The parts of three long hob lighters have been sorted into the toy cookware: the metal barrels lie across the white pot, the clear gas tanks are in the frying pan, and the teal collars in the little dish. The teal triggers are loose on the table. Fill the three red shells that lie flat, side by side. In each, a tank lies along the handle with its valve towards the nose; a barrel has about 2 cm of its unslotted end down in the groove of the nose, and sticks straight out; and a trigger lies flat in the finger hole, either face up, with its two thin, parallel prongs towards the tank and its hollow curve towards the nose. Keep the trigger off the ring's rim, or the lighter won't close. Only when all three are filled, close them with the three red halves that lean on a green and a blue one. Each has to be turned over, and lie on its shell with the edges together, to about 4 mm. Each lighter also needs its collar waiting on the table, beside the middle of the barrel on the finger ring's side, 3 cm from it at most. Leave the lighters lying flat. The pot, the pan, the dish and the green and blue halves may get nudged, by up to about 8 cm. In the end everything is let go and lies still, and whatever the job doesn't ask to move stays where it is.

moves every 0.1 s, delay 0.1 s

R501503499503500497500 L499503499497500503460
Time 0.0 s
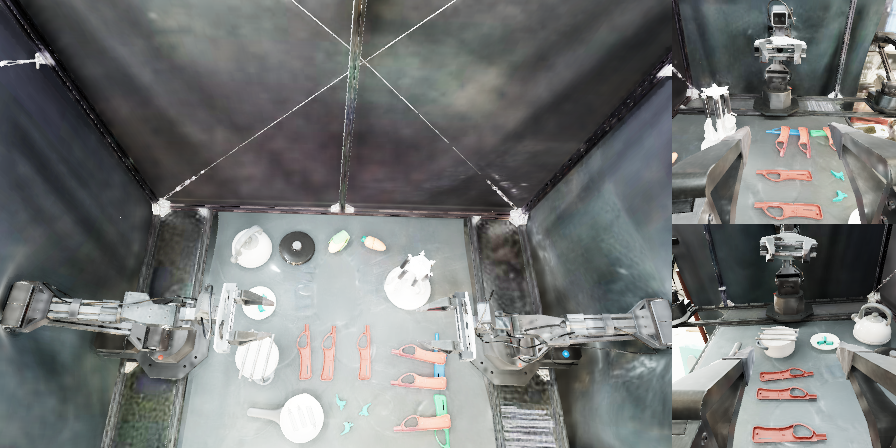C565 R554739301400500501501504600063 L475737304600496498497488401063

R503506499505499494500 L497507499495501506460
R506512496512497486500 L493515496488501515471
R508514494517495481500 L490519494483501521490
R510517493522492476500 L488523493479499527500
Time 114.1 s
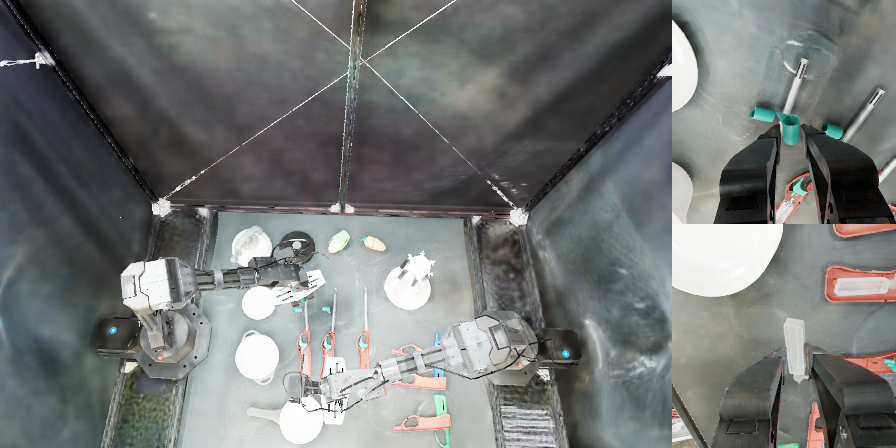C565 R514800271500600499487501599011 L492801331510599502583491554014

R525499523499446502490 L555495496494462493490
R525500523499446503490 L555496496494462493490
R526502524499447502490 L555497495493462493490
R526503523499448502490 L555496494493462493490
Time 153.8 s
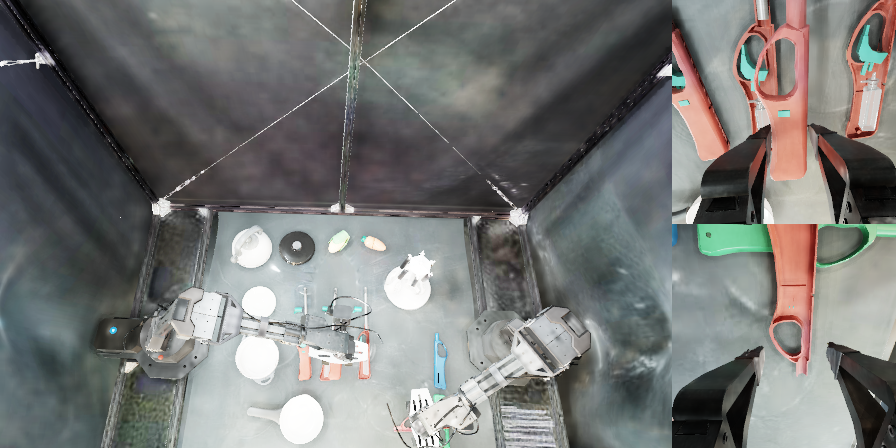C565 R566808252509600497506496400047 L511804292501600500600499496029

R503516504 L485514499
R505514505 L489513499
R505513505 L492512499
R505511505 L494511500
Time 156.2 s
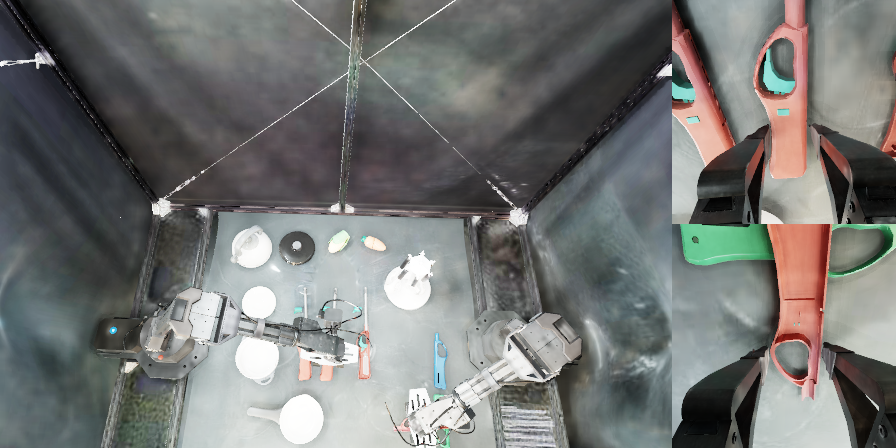C565 R567815253510599497505497400038 L507811291501600500600499496038

R499499500500501500494
R500500500500500500494
R500500500500500500494
R498490500500500500504 L500491500
R497481500 L499482499
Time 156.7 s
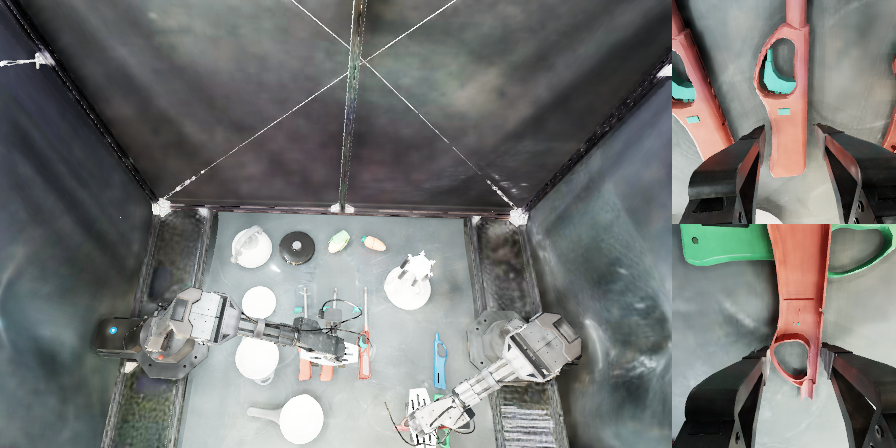C565 R567815253511599498505497400038 L507811291500600501600500496038

R492471503498505504500 L501471500499500496500
R485463506495509508500 L504462500498500491500
R475460515491520516500 L504461500496500482500
R469462525488528522500 L501465500494499475500
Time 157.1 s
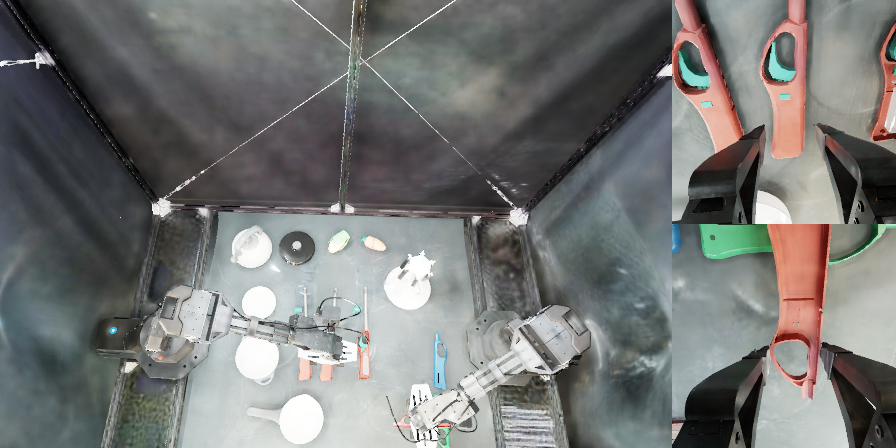C565 R565807255507600494497494400038 L506804291505600500600495497038

R463465533484535528500 L500468502493499468500
R460467538483537530500 L500469502493498465500
R459469540481537531500 L500470505494497464500
R460470539480536532500 L500471506495497463500
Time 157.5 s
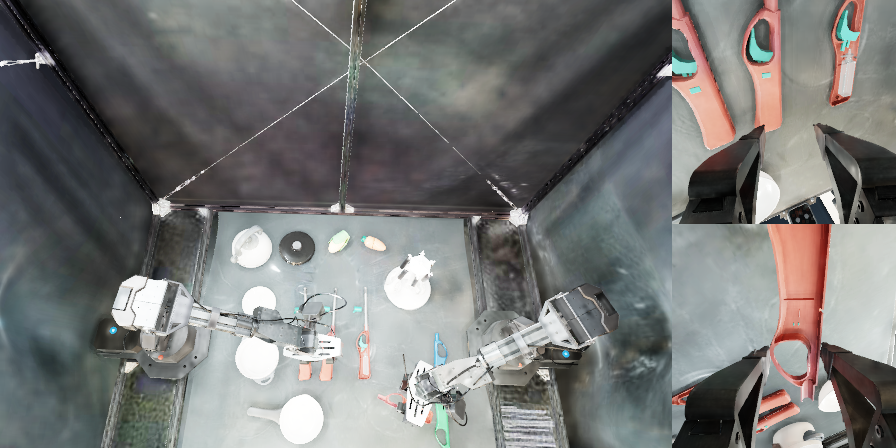C565 R549795267465591480459466416038 L505793290545589493589455501038

R459470540479534533500 L500471506496497463500
R459470540478532533500 L499471506497497463500
R459471540477529533500 L499472505498497463500
R459472541477528534500 L498473504499497464500
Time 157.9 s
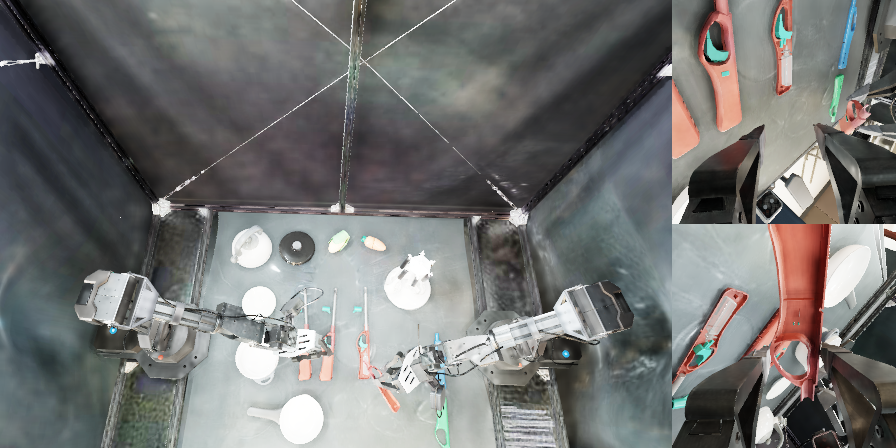C565 R533785281425564482450429451038 L505784292579561492561421506038

R461476540477523535500 L497473504501496464500
R461478541477521535500 L497472503503496463500
R464479539478517534500 L496475503504496465500
R467481536480513533500 L495479504505496469500
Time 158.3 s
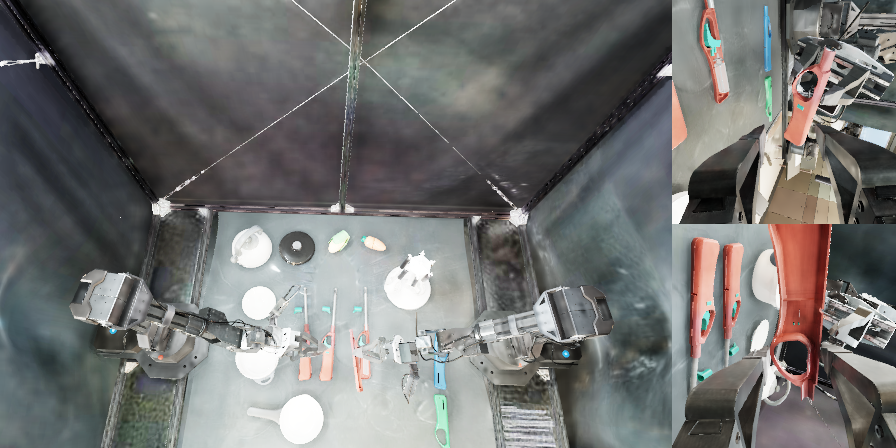C565 R518777295404525493476404485038 L504774293598522497522403506038

R476484525485508525500 L496485503505497477500
R482485517490505519500 L497490503504497484500
R489489506495502511500 L498497502503498492500
R493490502497501507500 L499502502503499497500
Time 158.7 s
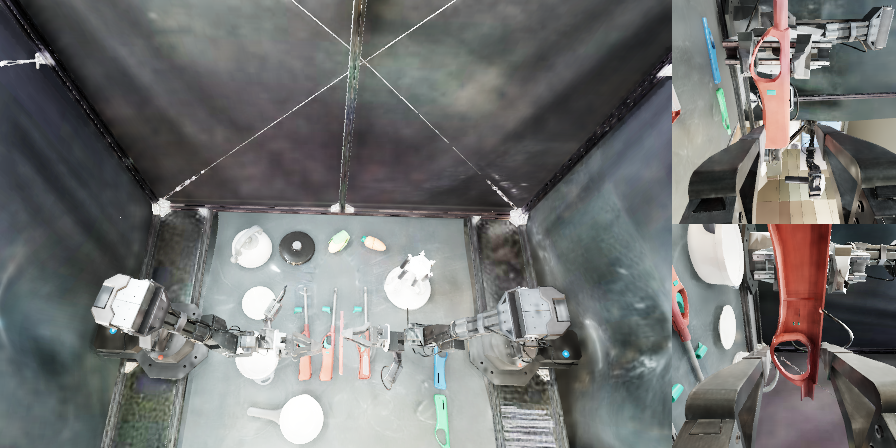C565 R512774302400503499497400500038 L503769293600499501499400503038

R496493499498500503500 L500503502
R497493500499500503500 L499504502
R497493499499499503500 L499503502
R497493499499499503500 L499503502
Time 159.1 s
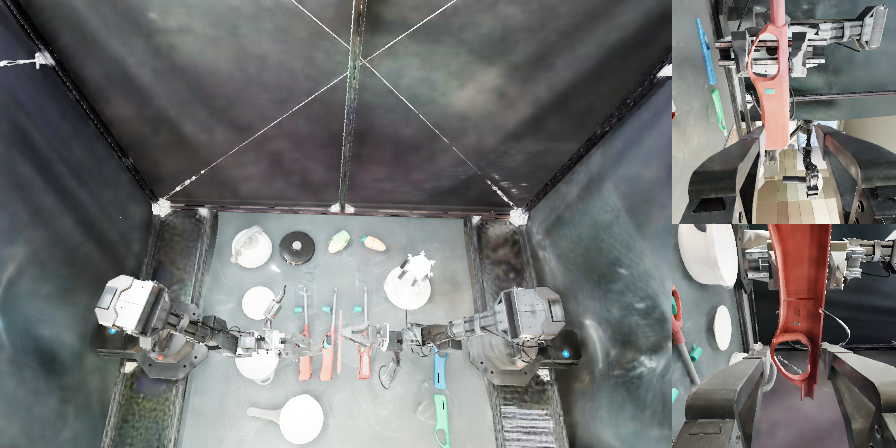C565 R511774302400502499498400500038 L503769293600499500499400502038

R498495501 L500503502
R499497500 L500502502
R500498500
hold
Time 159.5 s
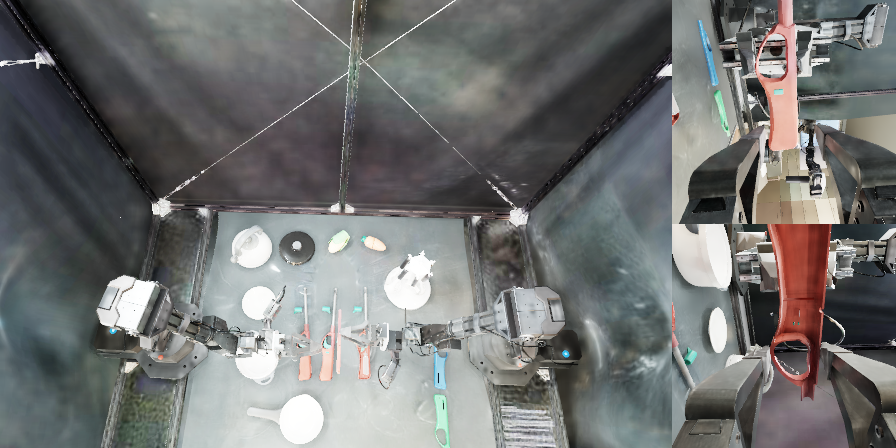C565 R511773302400500499500400501038 L503770293600499501499400501038

hold
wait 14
L509500500
L517500498499500501500
L522499497
